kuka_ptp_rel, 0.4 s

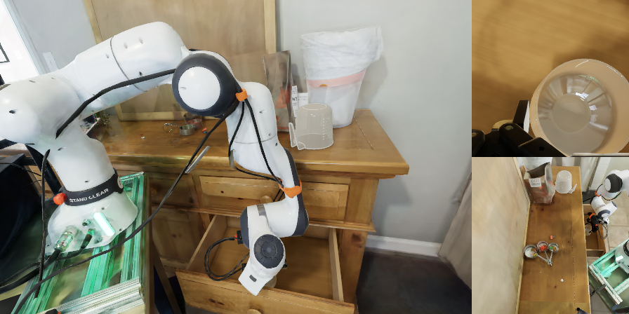R joints -18 73 -2 -106 85 149 3, 401 -87 -382, 13 47 -87, 96 -27 -1, 84. Camera 218 -586 349, 24 86 -46, 94 -32 -11

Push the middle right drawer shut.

PTP_REL {A1 0.09, A2 -4.71, A3 -0.23, A4 -4.62, A5 -0.28, A6 -0.16, A7 0.13}
GRIP(87.4)
